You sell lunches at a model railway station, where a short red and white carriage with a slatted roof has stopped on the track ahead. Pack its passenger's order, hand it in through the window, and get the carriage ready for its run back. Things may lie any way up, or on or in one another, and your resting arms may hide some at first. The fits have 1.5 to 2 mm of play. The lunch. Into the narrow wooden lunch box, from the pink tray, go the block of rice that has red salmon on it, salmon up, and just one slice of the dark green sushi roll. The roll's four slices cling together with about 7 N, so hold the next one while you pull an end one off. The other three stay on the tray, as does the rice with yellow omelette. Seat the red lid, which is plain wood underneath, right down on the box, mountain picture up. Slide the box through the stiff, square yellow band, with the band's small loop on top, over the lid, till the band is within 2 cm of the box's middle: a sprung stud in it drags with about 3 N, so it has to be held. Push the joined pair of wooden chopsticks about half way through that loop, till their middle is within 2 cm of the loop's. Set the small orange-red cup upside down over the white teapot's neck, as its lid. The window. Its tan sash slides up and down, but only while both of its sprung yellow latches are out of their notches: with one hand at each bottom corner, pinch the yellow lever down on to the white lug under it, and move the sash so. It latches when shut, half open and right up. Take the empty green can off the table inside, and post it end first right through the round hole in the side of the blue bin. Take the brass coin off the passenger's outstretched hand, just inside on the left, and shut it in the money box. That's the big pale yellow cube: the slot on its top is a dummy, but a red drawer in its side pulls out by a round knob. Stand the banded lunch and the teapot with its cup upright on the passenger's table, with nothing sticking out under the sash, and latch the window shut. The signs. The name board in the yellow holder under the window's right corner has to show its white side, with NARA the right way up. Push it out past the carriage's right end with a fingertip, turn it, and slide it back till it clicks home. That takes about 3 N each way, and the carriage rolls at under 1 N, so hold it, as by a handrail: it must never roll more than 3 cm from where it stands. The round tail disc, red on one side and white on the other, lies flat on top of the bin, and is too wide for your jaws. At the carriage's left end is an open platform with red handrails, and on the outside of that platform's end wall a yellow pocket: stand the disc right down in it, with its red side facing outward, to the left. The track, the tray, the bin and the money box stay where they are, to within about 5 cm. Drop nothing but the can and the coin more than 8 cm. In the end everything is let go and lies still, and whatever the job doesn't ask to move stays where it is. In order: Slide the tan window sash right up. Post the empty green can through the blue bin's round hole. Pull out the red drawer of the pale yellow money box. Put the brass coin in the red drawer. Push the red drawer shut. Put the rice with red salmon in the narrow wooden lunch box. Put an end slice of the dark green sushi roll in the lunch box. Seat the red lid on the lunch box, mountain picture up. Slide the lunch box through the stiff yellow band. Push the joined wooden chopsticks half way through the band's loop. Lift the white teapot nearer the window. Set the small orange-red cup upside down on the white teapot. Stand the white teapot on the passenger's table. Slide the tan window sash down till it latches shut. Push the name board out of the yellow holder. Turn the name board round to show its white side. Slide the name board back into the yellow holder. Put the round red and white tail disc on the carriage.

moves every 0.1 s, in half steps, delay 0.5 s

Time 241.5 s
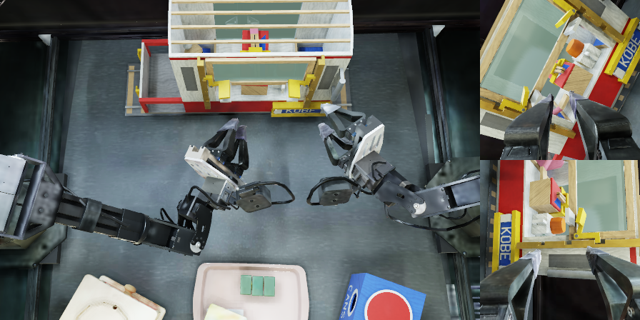C574 R538695326436526573496405530047 L501700323541506591549583473017

R506498502 L469490517517514529500
R506496504 L473496515513512523500
R506496504 L477498515511510517500
R506496504 L481500513509508514500
R504498502 L481500513507506514500
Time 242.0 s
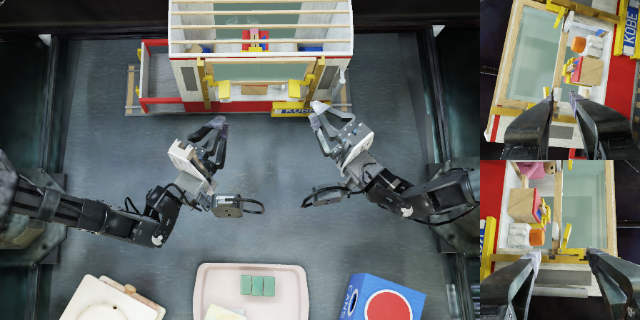C574 R534693328431509572494400507047 L494695323556505583520596481017

L483502511507506514500
L483500511507506514500
L486504509506504510500
L490502508
L494506504
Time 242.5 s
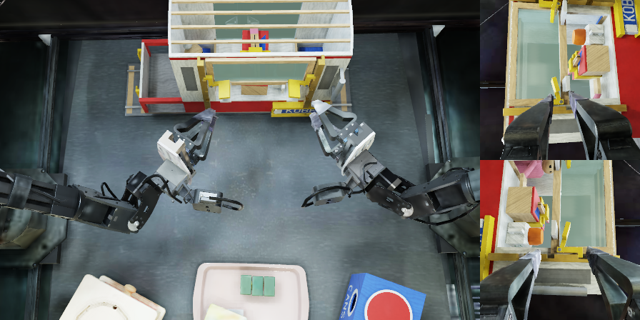C574 R534693328431508572494400506047 L490693325562506578504599489017

L496504504
L496506504
L496506504
L496504504
L496504502
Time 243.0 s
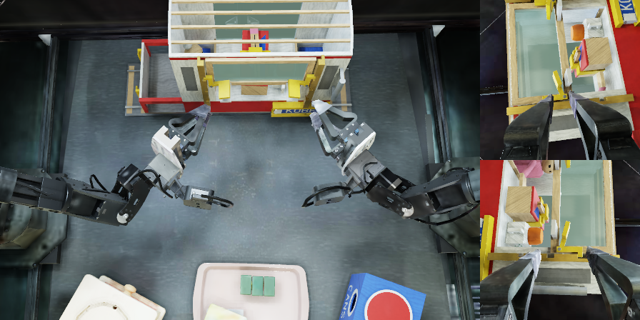C574 R535693328431508572495400506047 L488693327565507576496600494017

L498502502
hold
hold
L500502500500500500531
L502502498500500500531
L500502500500500500519
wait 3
